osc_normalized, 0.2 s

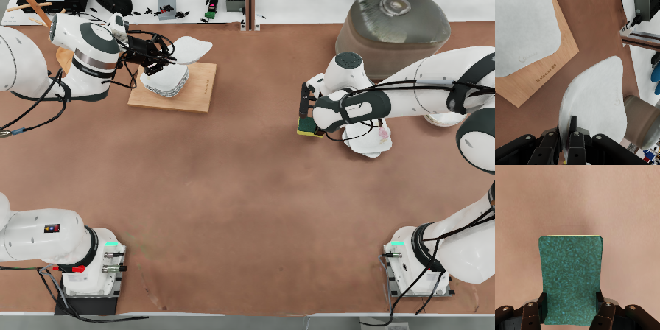R 434 -242 59, -2 3 -100, 99 -16 -2, 54. L 594 270 236, 32 -63 -70, 63 -41 66, 10. Camera -92 7 1032, 36 1 -93, 0 -100 -1

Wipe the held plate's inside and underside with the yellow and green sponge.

[0.002, 0.001, -0.066, 0.000, 0.000, 0.000, 0.70, 0.088, 0.225, -0.108, 0.114, -0.185, 0.098, 1.00]
